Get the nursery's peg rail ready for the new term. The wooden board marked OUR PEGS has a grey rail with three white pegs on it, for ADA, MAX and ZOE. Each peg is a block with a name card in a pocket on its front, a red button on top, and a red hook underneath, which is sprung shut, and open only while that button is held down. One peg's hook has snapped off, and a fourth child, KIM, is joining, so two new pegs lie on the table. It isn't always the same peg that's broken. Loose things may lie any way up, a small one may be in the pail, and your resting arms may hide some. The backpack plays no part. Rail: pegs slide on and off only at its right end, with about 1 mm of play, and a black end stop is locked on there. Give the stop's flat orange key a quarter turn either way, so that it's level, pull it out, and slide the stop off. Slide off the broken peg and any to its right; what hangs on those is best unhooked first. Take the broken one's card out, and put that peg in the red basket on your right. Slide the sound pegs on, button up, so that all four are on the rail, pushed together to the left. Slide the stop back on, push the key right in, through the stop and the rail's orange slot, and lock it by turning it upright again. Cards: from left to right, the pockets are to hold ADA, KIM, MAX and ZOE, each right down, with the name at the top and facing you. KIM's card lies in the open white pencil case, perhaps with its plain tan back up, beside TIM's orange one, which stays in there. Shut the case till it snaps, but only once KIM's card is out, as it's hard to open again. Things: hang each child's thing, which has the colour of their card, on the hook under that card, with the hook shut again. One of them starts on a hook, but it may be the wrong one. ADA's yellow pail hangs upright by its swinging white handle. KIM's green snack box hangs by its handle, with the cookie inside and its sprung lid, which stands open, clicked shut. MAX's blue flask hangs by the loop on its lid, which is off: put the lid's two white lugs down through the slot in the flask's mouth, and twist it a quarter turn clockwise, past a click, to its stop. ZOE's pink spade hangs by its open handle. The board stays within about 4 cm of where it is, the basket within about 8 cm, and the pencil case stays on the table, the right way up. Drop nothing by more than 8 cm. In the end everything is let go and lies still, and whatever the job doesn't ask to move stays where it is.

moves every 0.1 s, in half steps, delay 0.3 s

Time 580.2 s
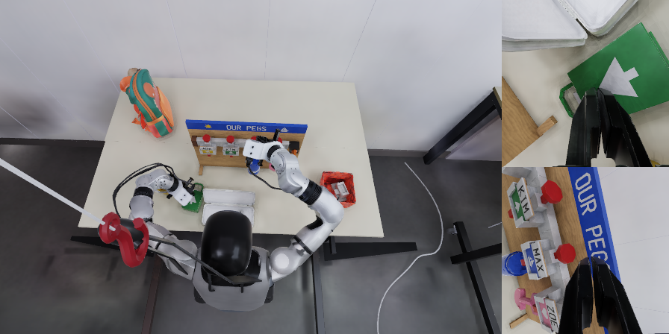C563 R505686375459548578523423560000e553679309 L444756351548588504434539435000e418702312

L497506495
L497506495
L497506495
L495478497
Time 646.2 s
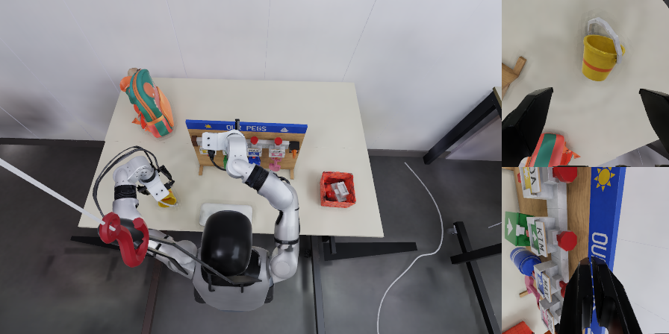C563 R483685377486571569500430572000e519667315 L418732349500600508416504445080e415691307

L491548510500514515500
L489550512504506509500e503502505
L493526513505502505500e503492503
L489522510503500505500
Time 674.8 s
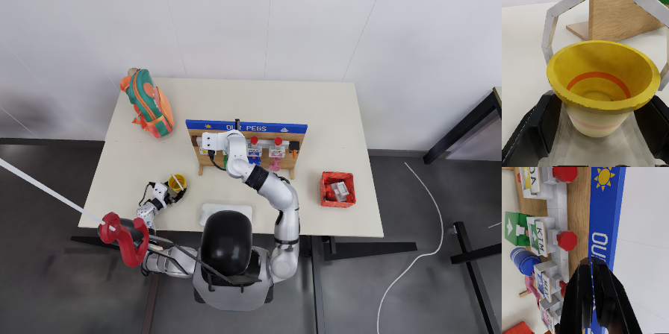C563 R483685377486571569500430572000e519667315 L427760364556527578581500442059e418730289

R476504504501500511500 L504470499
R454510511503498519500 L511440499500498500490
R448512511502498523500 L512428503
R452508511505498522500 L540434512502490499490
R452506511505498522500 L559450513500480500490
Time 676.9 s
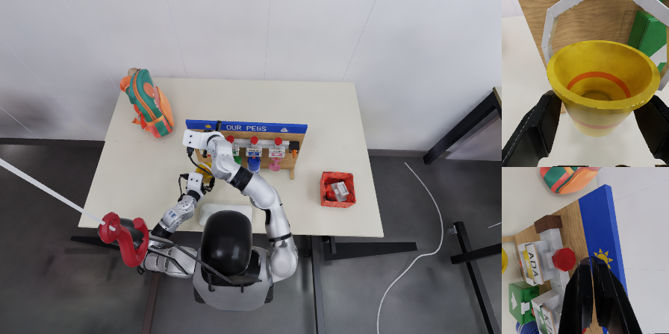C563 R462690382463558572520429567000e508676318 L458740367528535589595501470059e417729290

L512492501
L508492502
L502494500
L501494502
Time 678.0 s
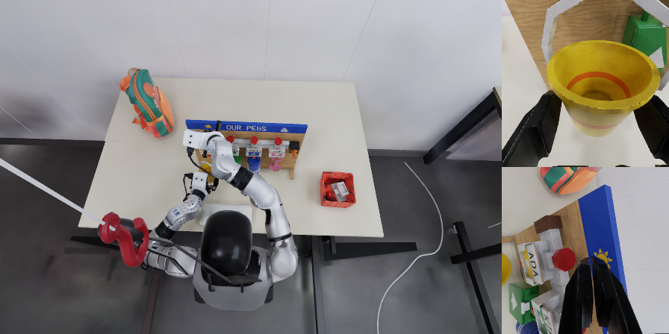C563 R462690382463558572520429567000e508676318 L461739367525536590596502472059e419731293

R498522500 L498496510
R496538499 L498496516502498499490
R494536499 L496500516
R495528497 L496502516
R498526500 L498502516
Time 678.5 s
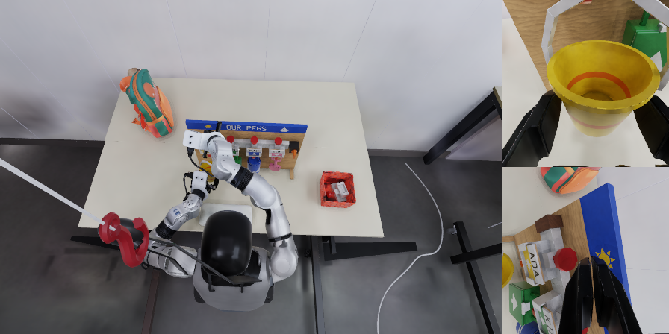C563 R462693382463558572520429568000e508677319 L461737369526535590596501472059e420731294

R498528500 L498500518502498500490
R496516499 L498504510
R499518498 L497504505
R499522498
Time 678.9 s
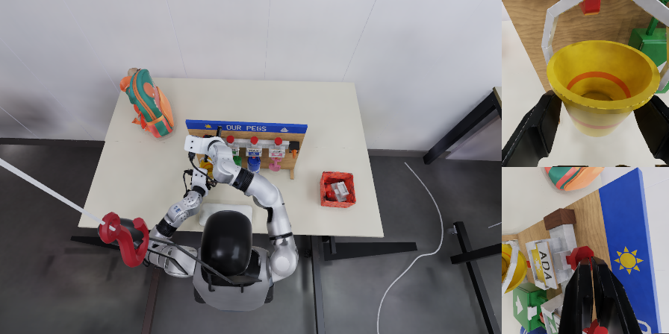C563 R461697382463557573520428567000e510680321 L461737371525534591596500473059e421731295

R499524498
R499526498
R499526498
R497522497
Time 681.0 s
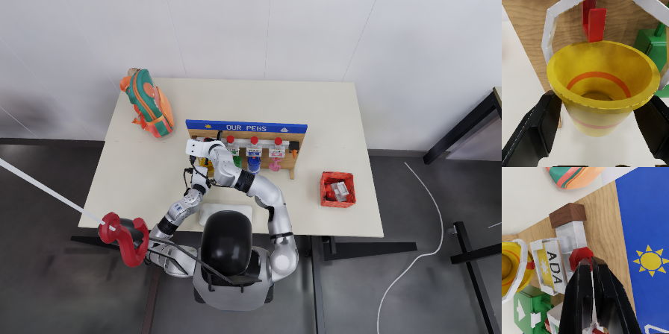C563 R461702382463557573521428566000e511684322 L460738373524534591596501474059e421731297

R499504498 L500498515
R499504498 L502498517
R499504498 L500498516
R500504500 L500498516
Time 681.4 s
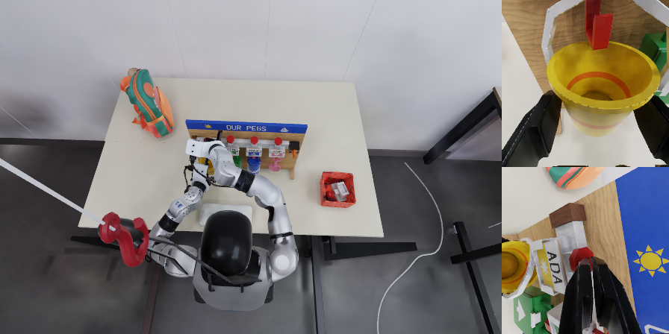C563 R461702382463557573521428566000e511684322 L460738376525534591596501474059e422730299

R500504500 L500498516
R500504498 L502496517
R499504498 L501496511
R499504498 L501496504
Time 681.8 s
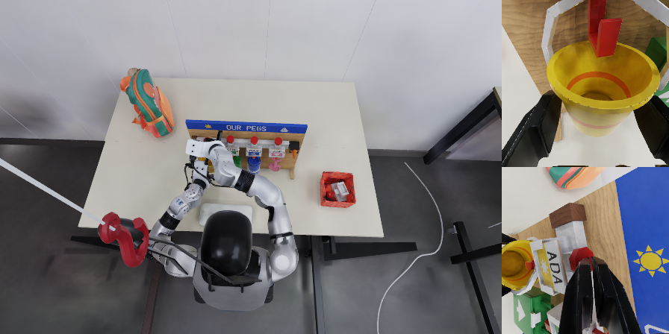C563 R461702382463557573521428566000e511684322 L460738378524534591596501474059e423730300

R500504500 L501494502
R500504500 L501494502
R500504500 L501494502
R499504498 L501494502
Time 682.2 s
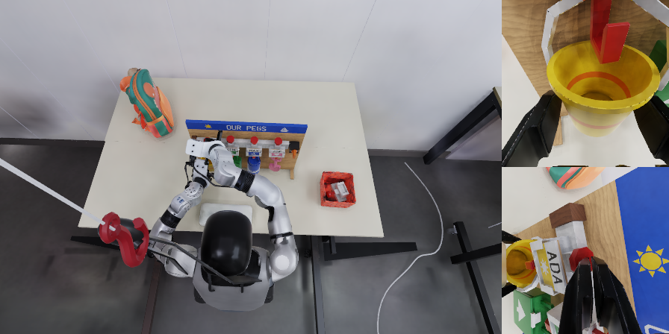C563 R461702382463557573521428566000e511684322 L461738380524534591597501474059e424730301

R497504497 L500496500
R499504498
R500504500
R499486498
R499468498
R499452498
R503444503
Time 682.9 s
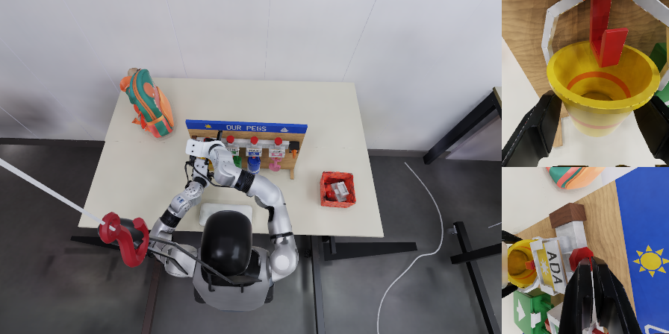C563 R461702382462557573520429567000e511683322 L461738380524534591596501474059e424730302

R514426487
R522410469
R519428476506502500500
R513462491506502500500
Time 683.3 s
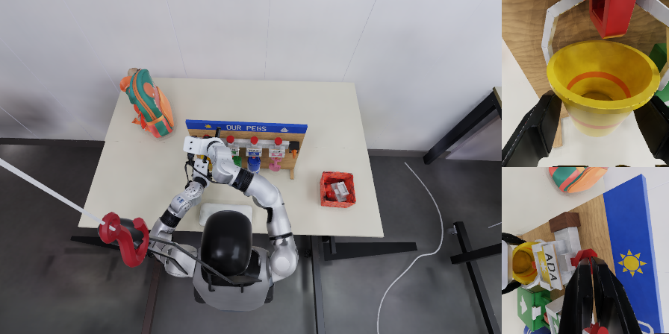C563 R461696380462560570519431569000e510679320 L461737380525534591596501474059e424730302

R505484503506502500500
R505482505508502500500
R506482508508504500500
R506482508508502500500
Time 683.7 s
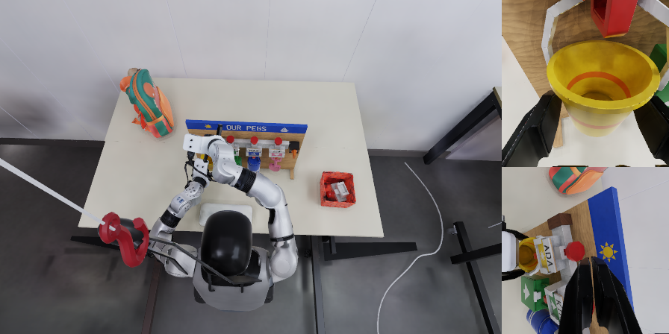C563 R463688376462560570519431570000e511673318 L461737380524534591596501474059e423730301

R505484505508502500500
R503488505
R503490503
R501494502
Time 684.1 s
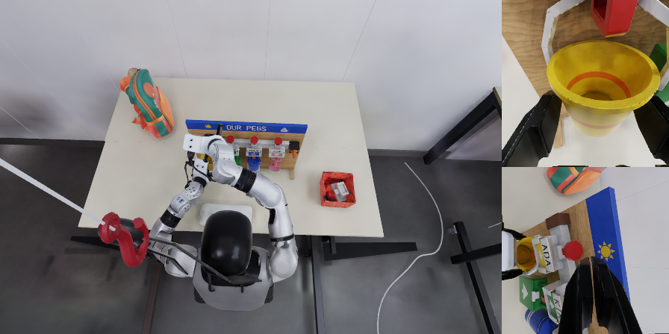C563 R463687377463559571520430568000e511673318 L461737380524534591596501474059e423730301

hold
hold
hold
hold
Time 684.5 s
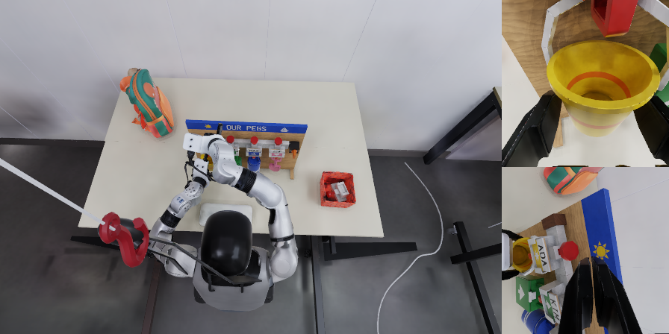C563 R463686377463558573520429567000e512673318 L460737380524534591596501474059e423730301

R509500471 L502504500
R519498443 L502508500
R517500434 L502510500
R529514443495500505500 L500510502500500500515
R555518460496504509500 L500506500500500500515
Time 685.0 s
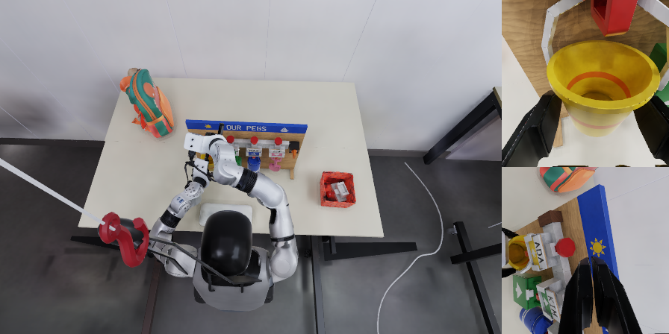C563 R466685374464556575521427565000e515673318 L461737380525534591596501474059e423730301

R564518469498506510500 L502504500500500500513
R564512475500504508500 L495500480
R565514479500504508500 L489492460
R574516486499506510500 L487484447
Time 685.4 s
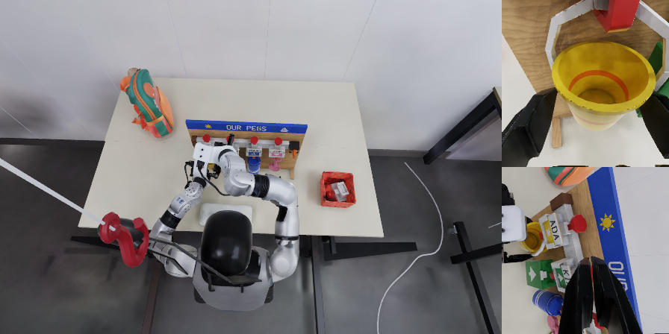C563 R474687368465556575525429566000e523674320 L460738380525533591596500474072e423730300

R568524482498504508500 L481478446500502500508
R565522481499504506500 L473478444500502500508
R568518484500506506500 L467476442500502500505
R566518486501506504500 L465476442
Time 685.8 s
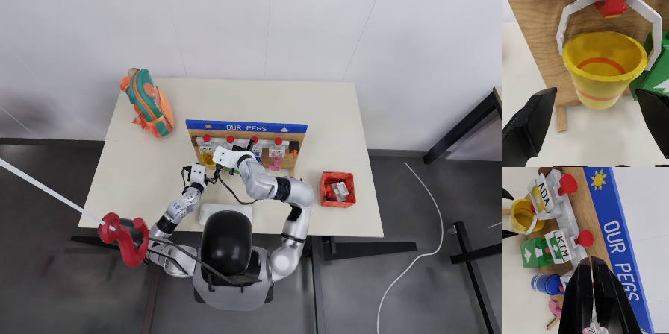C563 R489689366467553578533429562000e537677319 L458737372524534591596501474076e419729294

R567518488501506504500e567508457 L463476443
R567514488501506502500e565500446 L460472447
R567522488498506501500 L473474468
R563526489494504499500 L488478491505500497500
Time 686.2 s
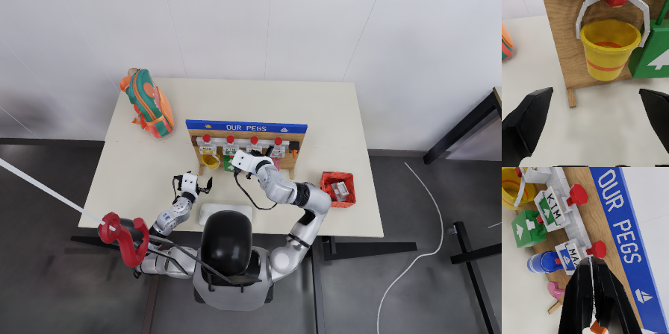C563 R502692365472552581539429559000e547680315 L451735362524536590596502473080e414726285

R568524492496506499500 L498490501
R567518494499508498500
R571518495499508496500 L498504500
R567518494497506495500 L496504499
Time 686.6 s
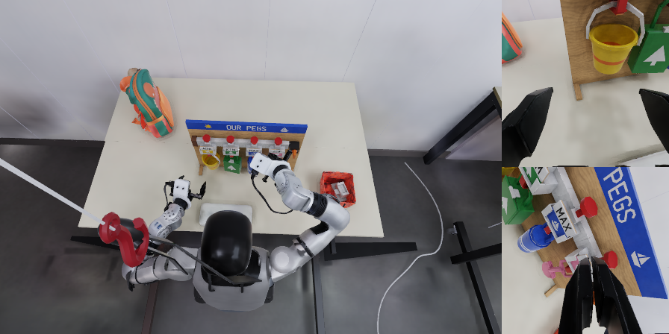C563 R519695364478552582544430556000e559681303 L447732357525533591596501473080e411723278

R573518496497508495500 L498504500
R571516497495508495500 L498504500
R566516498496508493500 L498504500
R543510501497504495500
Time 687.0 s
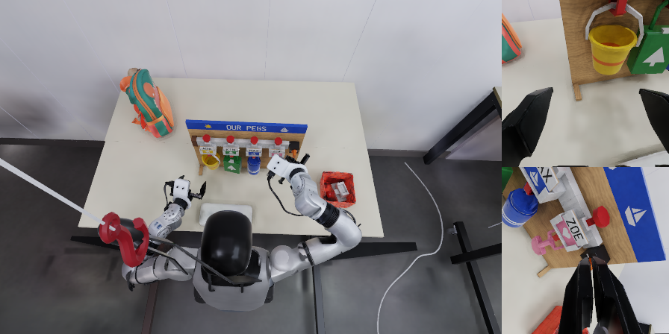C563 R533698363486554583546429554000e565682293 L447732357525533591596501473080e411722278

R539510500497504497540 Le494490499
R535510499497504497540 Le494488500
R539510500497506497540
R529508499497504497540
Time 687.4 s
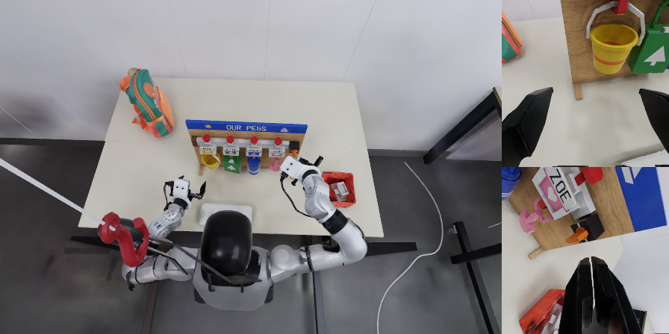C563 R542700362491556583545428553005e566682286 L447732357525534591596501473080e411722278

R523508500496504499537
R521508499496502499522
R518508501496502499508
R518506501
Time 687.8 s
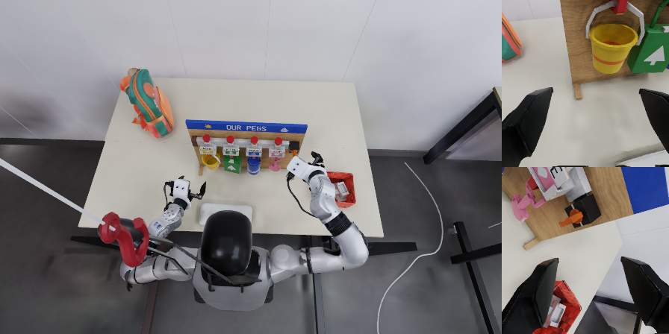C563 R548701362494557582545428553065e567682284 L447732357525534591596501473080e410721277

R516506500498504500500
R517506498
R511506499
R508504500
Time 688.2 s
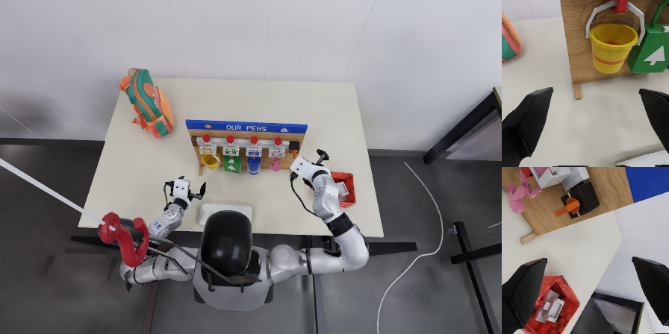C563 R551701362496558582545428553080e567682282 L447732357525534591596500473080e410721277

hold
hold
hold
hold
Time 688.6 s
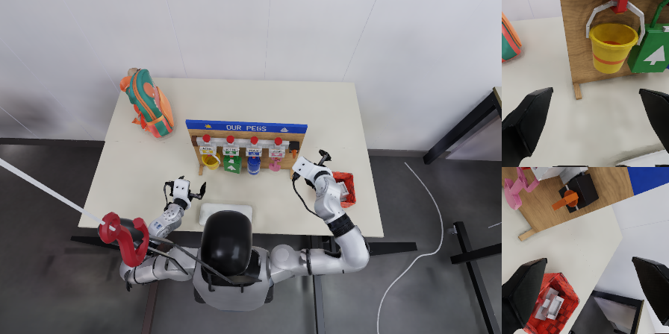C563 R553702362497558582545428553080e567682281 L447732357525534591596500473080e410721277

hold
hold
hold
hold
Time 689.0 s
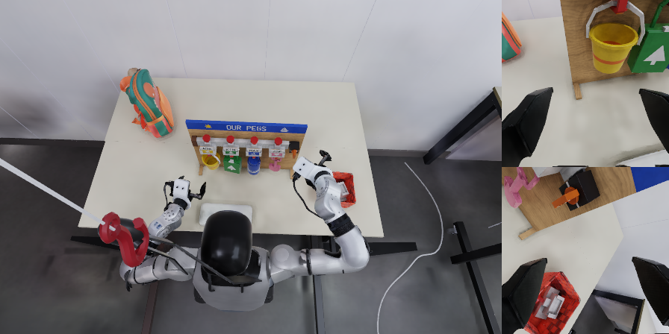C563 R553702362497559581546429553080e567682282 L447732357525534591596500473080e410721277

hold
hold
hold
hold
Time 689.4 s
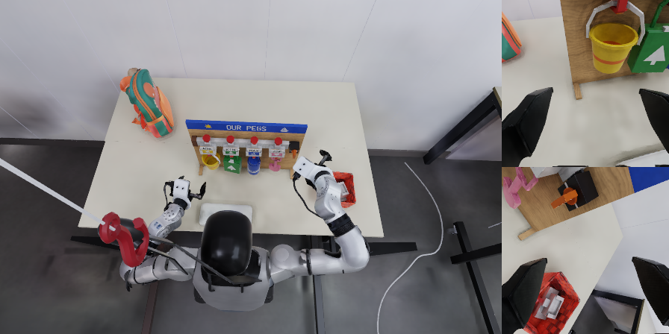C563 R553702362497558581546428553080e567682281 L447732357525534591596500473080e410721277

hold
hold
hold
hold
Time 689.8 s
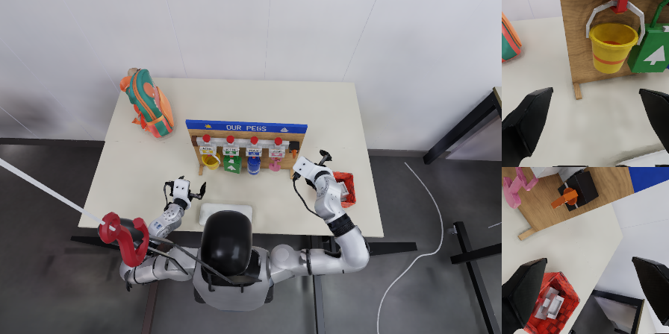C563 R553702362497558581546428553080e567682281 L447732357525534591596500473080e410721277

hold
hold
hold
hold
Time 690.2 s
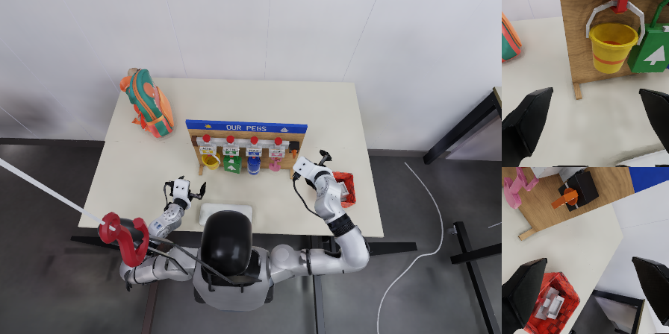C563 R553702362497558581546429553080e567682281 L447732357525534591596500473080e410721277

done
